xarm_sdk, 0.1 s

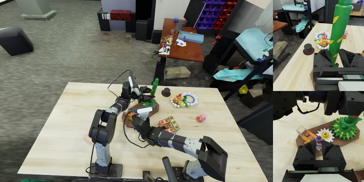R 325 66 127, 84 23 -49, 26 -96 1, 16. L 452 -34 218, 27 -96 -12, -96 -27 -5, 30. Camera -58 76 865, 63 1 -78, 4 -100 2
right.set_servo_cartesian([325.1, 66.4, 127.2, 179.3, -60.4, 15.9])
right.set_gripper_position(142)
left.set_servo_cartesian([452.2, -34.2, 218.3, -157.5, -82.6, -96.9])
left.set_gripper_position(277)

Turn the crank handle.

right.set_servo_cartesian([325.1, 66.4, 127.2, 179.6, -60.5, 15.7])
right.set_gripper_position(107)
left.set_servo_cartesian([457.9, -28.6, 207.5, -174.7, -81.7, -77.8])
left.set_gripper_position(0)
